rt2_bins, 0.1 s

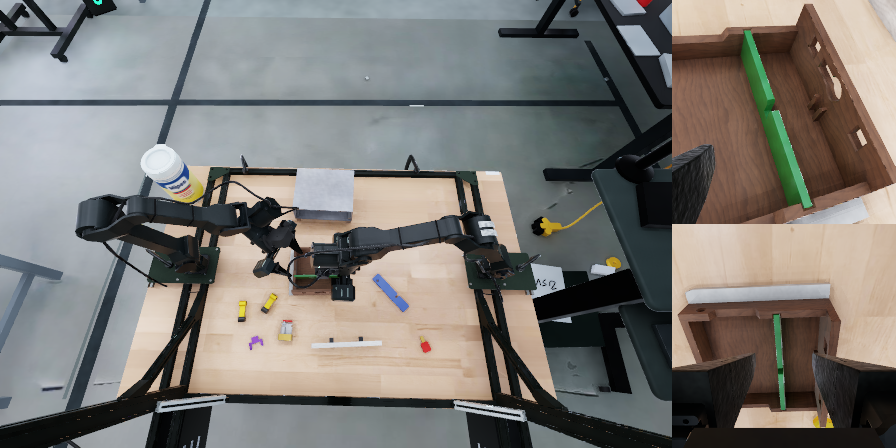R -35 12 90, 0 22 -97, -100 0 0, 45. L -10 144 102, -41 -66 -63, -91 29 29, 79. Camera -243 14 920, 40 1 -92, 2 -100 0

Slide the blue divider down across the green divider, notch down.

0 126 119 127 125 130 120 95 127 127 129 134 130 134 0
